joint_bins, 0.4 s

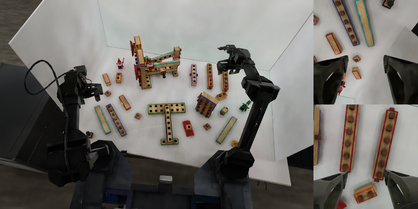R joints -7 33 -14 5 56 -15, 545 -326 132, 23 4 -97, 11 -99 -1, 62. L joints 18 -29 40 -1 70 0, 225 362 256, 15 5 -99, -30 95 1, 55. Camera -197 31 996, 50 3 -87, 7 -100 1

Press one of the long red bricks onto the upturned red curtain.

121 153 104 122 124 151 232 128 128 128 128 128 128 209
